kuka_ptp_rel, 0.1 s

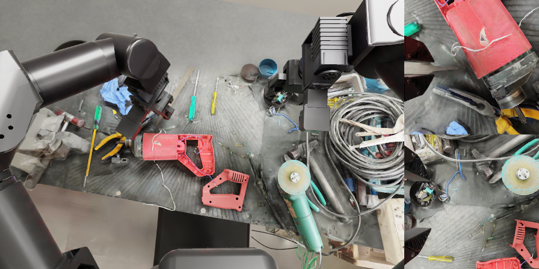R joints 65 -140 -71 -83 -11 -51 85, 455 -168 214, 0 0 -100, 0 100 0, 70. L joints 62 153 45 -85 -29 -57 -30, 434 168 53, 0 0 -100, 43 90 0, 18. Camera 215 24 866, 19 2 -98, 9 -100 0

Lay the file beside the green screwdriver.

R: GRIP(70.4)
L: PTP_REL {A1 0.20, A2 0.32, A3 -0.88, A4 0.54, A5 3.90, A6 2.22, A7 -2.38}
L: GRIP(2.5)
